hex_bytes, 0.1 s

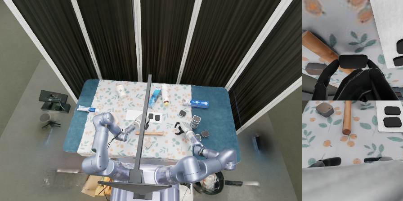R 211 1281 498, -76 64 -2, 2 4 100, 44, tips -14 90 125, -25 126 141, -30 80 93, -38 85 71, -52 85 59. L -30 1287 535, 43 86 -28, 51 2 86, 50, tips 23 88 123, 42 131 138, 34 78 80, 43 82 63, 56 84 49. Camera 1329, 1 86 52, 100 -1 0

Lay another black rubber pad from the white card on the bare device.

80080080080080080093E80080080080080080080080080080080080080080080078977D83082D7E885AA4F800800800800800800800800800800800800800800800
